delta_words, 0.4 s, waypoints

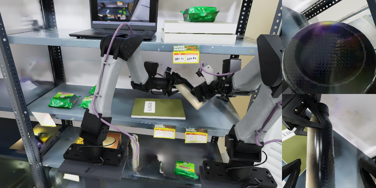R 274 318 770, -31 37 88, 83 -34 44, 89. L 208 342 853, 97 13 19, 20 -89 -42, 58. Camera 498, 1 42 91, 100 -2 0

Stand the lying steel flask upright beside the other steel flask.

R left 10 up 22 near 55 tipnear 5 cw 1 tipleft 3 open 1 L up 3 near 8 tipaway 1 ccw 1 close 40
